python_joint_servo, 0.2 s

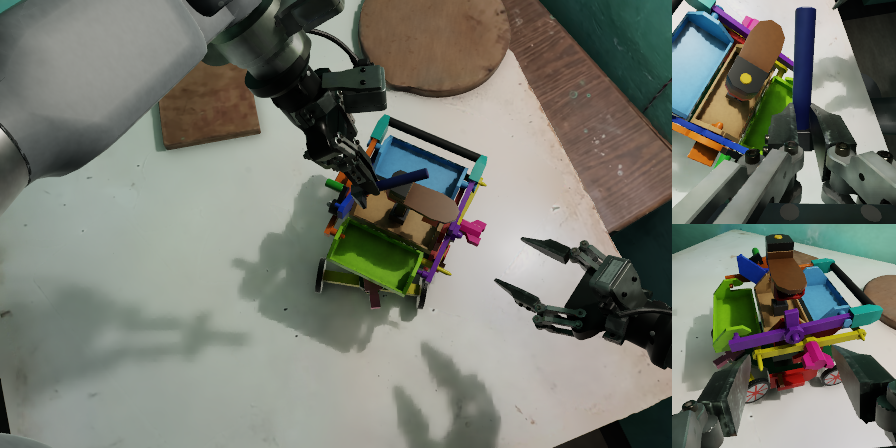R joints -2 7 -54 133 62 -10 -2, 401 -62 205, 51 73 -45, 85 -52 10, 60. L joints -67 -60 116 -78 -86 16 75, 460 115 277, -29 -55 -79, -93 -3 36, 12. Camera 183 140 922, 33 2 -94, 6 -100 0
right.servo_j([-0.033, 0.125, -0.938, 2.317, 1.080, -0.183, -0.039])
right.gripper.move(0.060)
left.servo_j([-1.174, -1.040, 2.027, -1.357, -1.494, 0.273, 1.314])
left.gripper.move(0.012)

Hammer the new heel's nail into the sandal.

left.servo_j([-1.229, -1.070, 2.030, -1.425, -1.407, 0.234, 1.268])
left.gripper.move(0.000)
